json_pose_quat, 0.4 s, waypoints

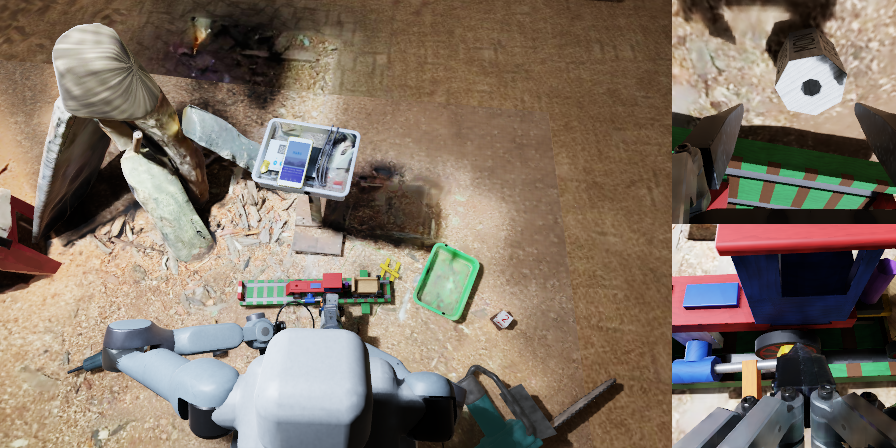R 348 -4 116, 66 2 -75, 5 -100 1, 0. L 234 217 81, 20 3 -98, -27 96 -3, 72. Camera 25 -30 1568, 40 1 -92, 3 -100 0
{"right": {"position": [0.348, -0.004, 0.116], "rotation": [0.004, -0.935, -0.023, -0.353], "gripper": 0.000}, "left": {"position": [0.234, 0.217, 0.081], "rotation": [0.101, -0.138, 0.985, -0.001], "gripper": 0.072}}

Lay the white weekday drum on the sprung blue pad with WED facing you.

{"right": {"rotation": [0.004, -0.936, -0.024, -0.352]}, "left": {"position": [0.227, 0.219, 0.075], "rotation": [0.106, -0.124, 0.986, 0.010], "gripper": 0.073}}
